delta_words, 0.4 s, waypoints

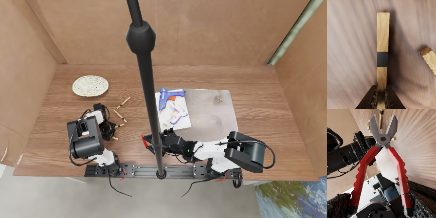R -94 863 291, -88 38 28, 23 87 -44, 59. L -319 977 369, 0 100 -2, 33 2 94, 7. Camera 991, -1 87 49, 100 1 0

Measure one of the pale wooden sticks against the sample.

R tipaway 0 close 3 L right 2 up 37 away 22 tipaway 10 cw 9 tipleft 3 close 7
